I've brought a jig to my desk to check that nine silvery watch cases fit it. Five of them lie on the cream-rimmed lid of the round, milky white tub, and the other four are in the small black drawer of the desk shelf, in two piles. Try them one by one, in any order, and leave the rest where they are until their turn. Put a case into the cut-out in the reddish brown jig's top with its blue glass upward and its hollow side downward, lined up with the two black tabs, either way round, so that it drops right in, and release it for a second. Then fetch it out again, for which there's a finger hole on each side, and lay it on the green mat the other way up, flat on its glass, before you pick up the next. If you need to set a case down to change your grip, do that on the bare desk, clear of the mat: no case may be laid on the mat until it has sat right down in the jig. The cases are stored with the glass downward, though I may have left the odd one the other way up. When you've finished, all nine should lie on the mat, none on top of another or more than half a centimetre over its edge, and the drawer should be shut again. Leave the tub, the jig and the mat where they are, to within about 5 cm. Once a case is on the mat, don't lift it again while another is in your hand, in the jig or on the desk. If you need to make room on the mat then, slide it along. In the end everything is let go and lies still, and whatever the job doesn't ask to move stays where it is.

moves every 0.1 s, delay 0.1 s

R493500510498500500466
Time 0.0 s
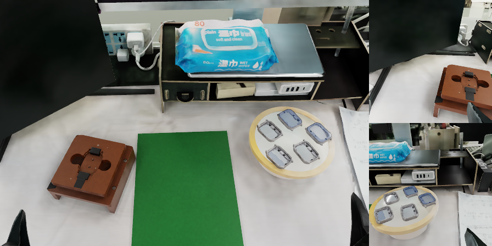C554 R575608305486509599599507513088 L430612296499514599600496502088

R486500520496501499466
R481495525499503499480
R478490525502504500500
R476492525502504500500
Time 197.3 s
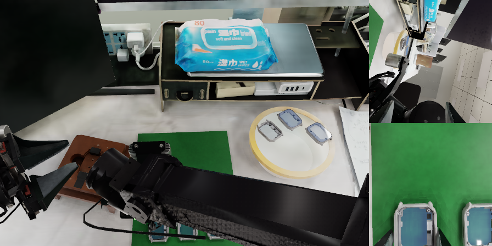C554 R487647318496591542600502503037 L457603316585509551497403524048

R506501499499500496490 L502499496
R507501498499500496490 L501499497
R508502497499500496490 L501499498
R508502498499500496490
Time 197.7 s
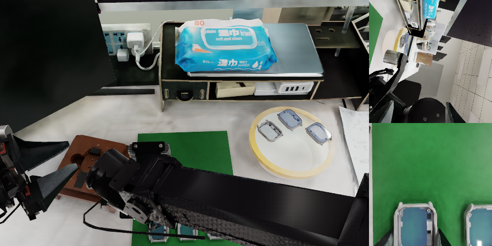C554 R487647318496591542600502503037 L457602315586509550497403523048

R506501498500500497490
R504501499
R503501499500500499514
R501499500500500500510
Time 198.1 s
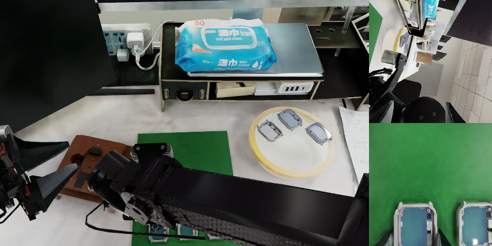C554 R488648317499591542600500503038 L457602315586509549497403523048

R500499500500499500505
hold
hold
hold
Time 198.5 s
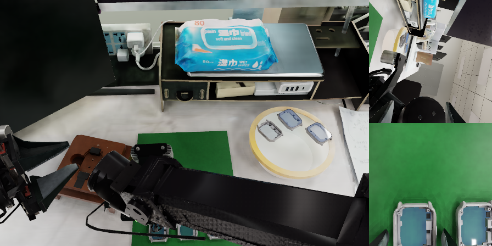C554 R488648317499591541600499504046 L457602315586509549497403523048

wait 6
R502489501500499500500
R504479502500497500500
R519472509499493500500
R533472514499489500500
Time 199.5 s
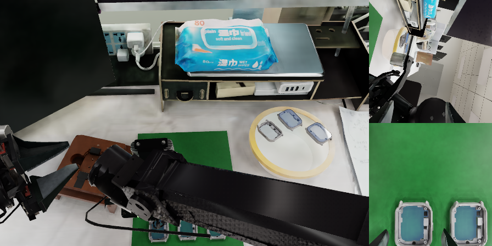C554 R490643318498591542600500507046 L457602315586509549497403523048

R539479517499489499500
R533486516500490500500
R527490512500490500500
R527491513500490500500
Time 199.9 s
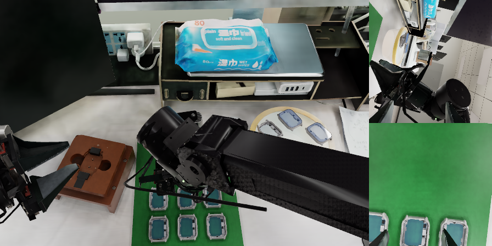C554 R504634325493591541598500518046 L457602315586509549497403523048

R529490514500489500500
R530491515499490500500
R529492514499490501500
R529493514499489501500
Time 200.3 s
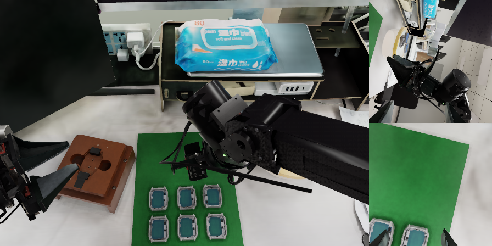C554 R516630331488591539596500528046 L457602315586509549497403523048

R529494514500490500500
R529495514500490500500
R529495514500489501500
R529495514500489501500
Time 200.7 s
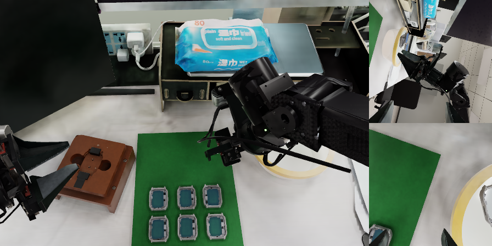C554 R528628337484591537592500538046 L457602315586509549497403523048

R527497514500490501500
R523499512499491501500
R519499511499492501500
R515501509499493501500
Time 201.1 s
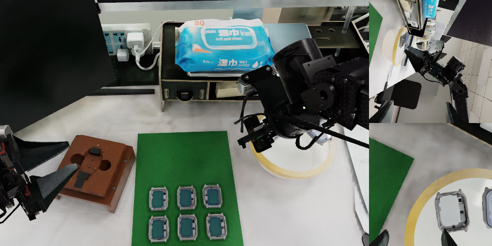C554 R539626343480591536588501547046 L457602315586509549497403523048

R510503505499494500500
R506505504499494501500
R504507504499494501500
R503508505498495501500
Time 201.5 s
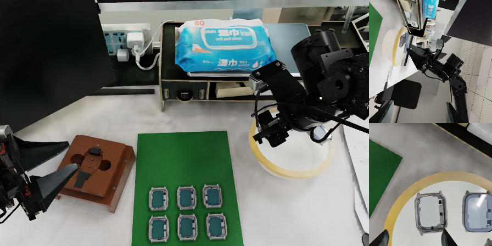C554 R544626345478591535585500553046 L457602315586509549497403523048

R502507505499496501500
R502506504499496502500
R502506504499496502500
R502507505499496501500
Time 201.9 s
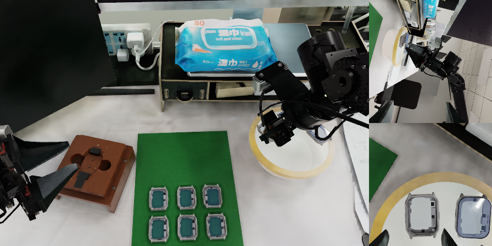C554 R546628347476591533583501556046 L457602315586509549497403523048

R500504504500497501500
R498502502
R496502501
R497502501
